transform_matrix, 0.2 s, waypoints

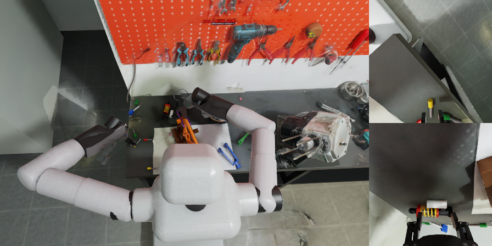R 549 58 53, 21 53 -82, -96 28 -6, 56. L 362 289 56, 15 -11 -98, 60 80 0, 24. Camera -117 42 1152, 47 -3 -88, -5 -100 1
right matrix: -0.193 -0.959 0.208 0.549 -0.802 0.277 0.529 0.058 -0.565 -0.065 -0.823 0.053; gripper: 0.056
left matrix: -0.788 0.596 0.152 0.362 0.585 0.803 -0.115 0.289 -0.191 -0.001 -0.982 0.056; gripper: 0.024

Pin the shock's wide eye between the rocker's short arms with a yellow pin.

right matrix: -0.194 -0.959 0.206 0.551 -0.804 0.276 0.527 0.067 -0.562 -0.063 -0.825 0.037
left matrix: -0.787 0.597 0.154 0.362 0.586 0.802 -0.115 0.289 -0.192 0.000 -0.981 0.056; gripper: 0.023
